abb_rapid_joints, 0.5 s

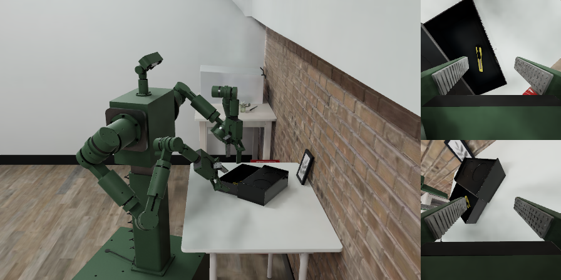R joints 134 -90 42 122 31 -97 -115, 459 -67 128, 44 60 -67, 29 -80 -52, 85. L joints -144 -97 142 -107 -56 134 47, 423 193 118, 0 0 -100, -72 69 0, 85. Torso joints 49. Base. Head 0 50. Camera 831 -1596 893, -27 90 -34, 96 28 0
T_ROB_R: MoveAbsJ [134.4,-89.6,42.2,121.7,31.5,-96.9,-115.0], vmax, fine, tool0;
T_ROB_R: g_MoveTo 85.2;
T_ROB_L: MoveAbsJ [-143.8,-96.6,141.9,-107.0,-56.3,134.4,47.0], vmax, fine, tool0;
T_ROB_L: g_MoveTo 85.2;
Set_torso [49.0];
Set_base [0.0,0.0,0.0];
Set_head [0.0,49.9];

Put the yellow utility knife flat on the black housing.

Set_base [24.4,-6.2,0.3];
Set_head [0.0,49.8];
